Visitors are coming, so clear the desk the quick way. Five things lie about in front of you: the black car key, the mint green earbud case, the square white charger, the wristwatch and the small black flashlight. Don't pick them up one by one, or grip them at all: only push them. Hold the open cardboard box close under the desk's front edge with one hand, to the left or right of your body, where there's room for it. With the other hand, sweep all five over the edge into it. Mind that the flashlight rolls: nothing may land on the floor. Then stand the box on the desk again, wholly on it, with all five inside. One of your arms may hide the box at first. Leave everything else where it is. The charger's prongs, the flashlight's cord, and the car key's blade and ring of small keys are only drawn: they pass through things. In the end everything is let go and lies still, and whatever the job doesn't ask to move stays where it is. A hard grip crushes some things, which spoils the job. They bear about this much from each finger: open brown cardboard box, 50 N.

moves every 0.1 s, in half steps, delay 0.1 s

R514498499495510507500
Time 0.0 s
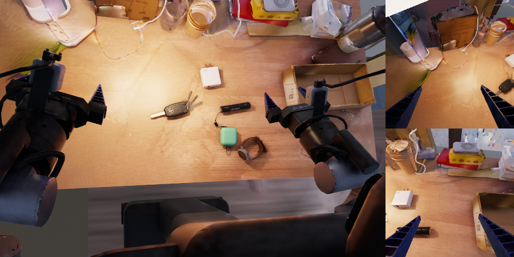C576 R607689303483558580598499521104e625646184 L477661295519561577597501475104e461632179

R530494499489522511500
R550486501484536518489
R564484502478546524489e512516543
R572482501476550526486e533518557
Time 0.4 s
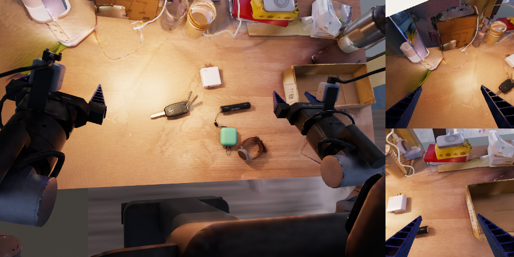C576 R614688303492565576599512501097e623648187 L477661295519561577597501475104e461632179

R574482501476548522491
R570484500476550524488
R570486500476550524492e535510575
R564494496476548526489e551502572
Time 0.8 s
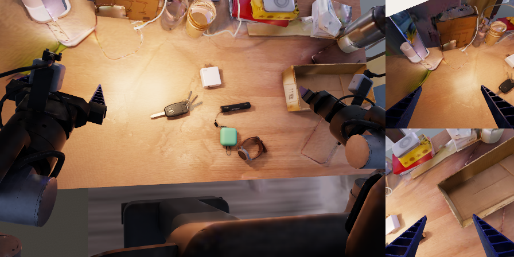C576 R630686301505579561586528457079e627652202 L477661295519561577597501475104e461632179

R564498492476546522492
R559502489474550524488
R559504489474552526492e540490563
R559506487474552526488e553482553
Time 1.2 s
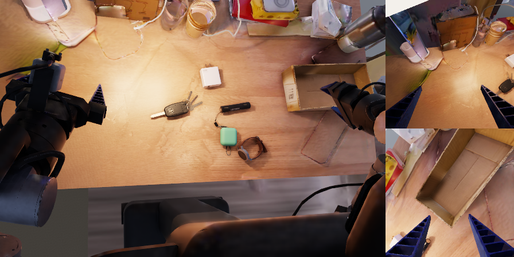C576 R642686299507590542558531425064e635651215 L477661295519561577597501475104e461632179

R563508482472550525492
R557510483474548526489
R559510483474548524492
R543508484480536518493e561460512
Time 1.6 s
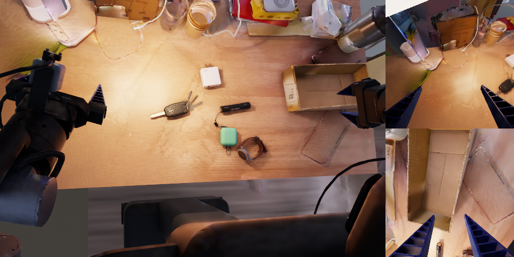C576 R654688295501597523522522405050e647645222 L477661295519561577597501475104e461632179

R531506489487524511500
R514504495494510505500
R504500500e510494501
hold
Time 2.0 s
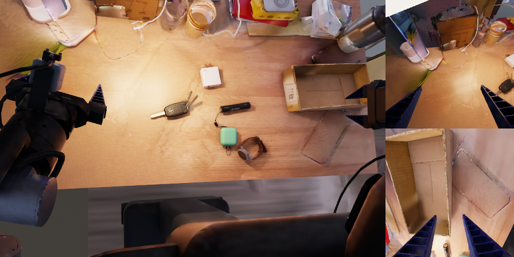C576 R657689294498598518511518402048e653641224 L477661295519561577597501475104e461632179

hold
hold
hold
Re523482490
Re547464482
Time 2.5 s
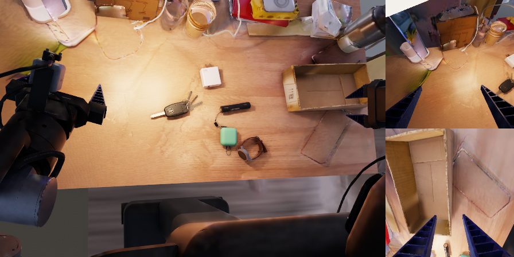C576 R657689294498598518511518402048e655640223 L477661295519561577597501475104e461632179

R504502496e552454481
R500502496e553448483
Re557440485
R498502496e559430487
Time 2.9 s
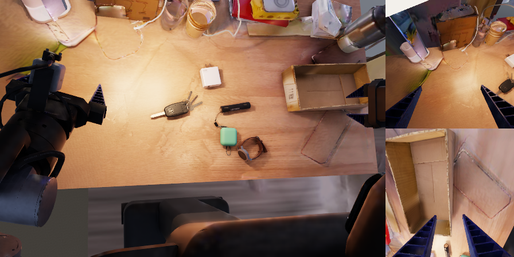C576 R658688295499598518512518402048e664631220 L477661295519561577597501475104e461632179

R497504494e559424491
R497504492e556418493
R497504490e552414497
R499504490e549410504
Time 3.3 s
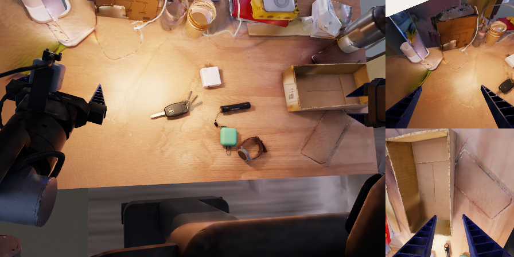C576 R658688295499598518512518402048e671622219 L477661295519561577597501475104e461632179

R499504492e543406508
R499504492e537404515
R501502492e532404517
R503502492e526402522
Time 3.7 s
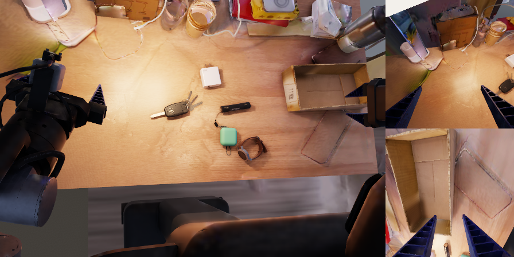C576 R657689295498598518513518402048e677609221 L477661295519561577597501475104e461632179

R503502494
R506500495
hold
R504500498
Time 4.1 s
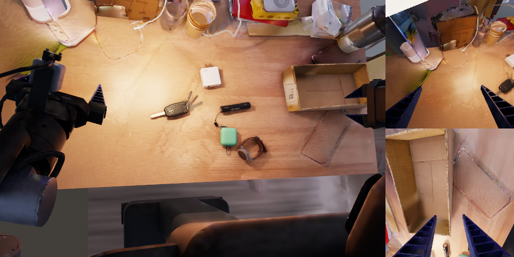C576 R657689294498598517512517402048e680601223 L477661295519561577597501475104e461632179

hold
hold
hold
hold
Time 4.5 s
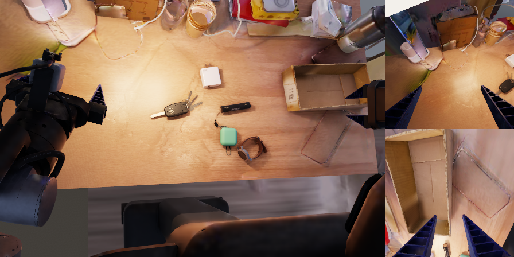C576 R657689294498598517511517402048e680599223 L477661295519561577597501475104e461632179

hold
hold
hold
R500520504492500501500
R503540510486500499500
